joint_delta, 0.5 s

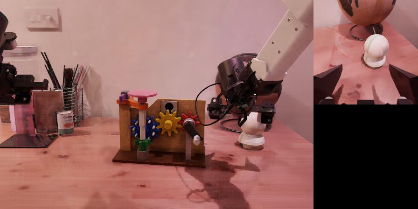R joints 19 97 49 13 33 20, 442 -244 126, 82 -27 -51, -32 -95 0, 86. L joints -14 33 35 -36 -12 -8, 240 280 215, 82 0 -57, 0 100 0, 30. Camera -338 -16 350, 97 1 -23, 2 -100 0

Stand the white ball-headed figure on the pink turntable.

R463584568508529527501
